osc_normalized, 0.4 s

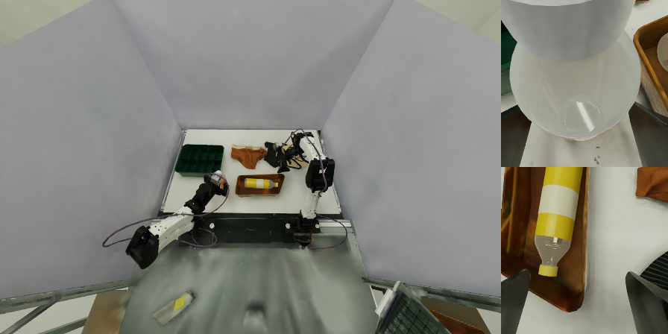R 333 -173 152, -16 79 -59, 98 6 -19, 90. L 244 177 94, 86 -37 -35, -40 -92 -1, 91. Camera -164 -13 964, 52 1 -86, 0 -100 -1

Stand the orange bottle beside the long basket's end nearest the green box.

[0.000, 0.000, 0.000, 0.000, 0.000, 0.000, -1.00, -0.142, 0.063, 0.227, -0.062, -0.120, -0.063, -0.99]
